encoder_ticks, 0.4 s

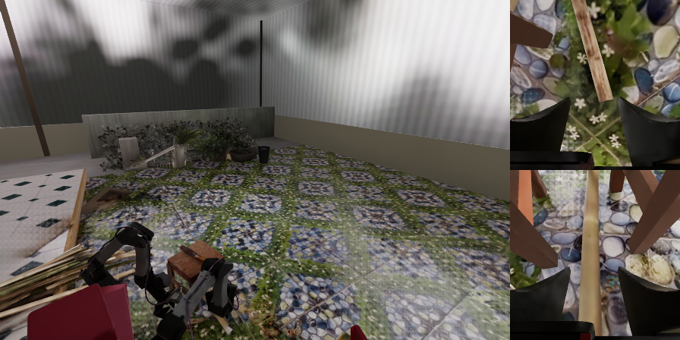R joints 11 167 68 64 -60 -31, 386 -92 56, 23 93 -29, 97 -25 -2, 69. L joints -60 139 42 42 -1 4, 181 6 75, 29 -48 -83, -89 -45 -5, 69. Camera -270 -903 1171, 75 58 -33, 61 -79 0
2176,3948,2817,2778,1367,1701,69,1368,3634,2520,2525,2041,2094,69

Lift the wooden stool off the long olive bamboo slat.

2177,3945,2805,2781,1380,1699,70,1346,3680,2603,2480,1963,1919,70
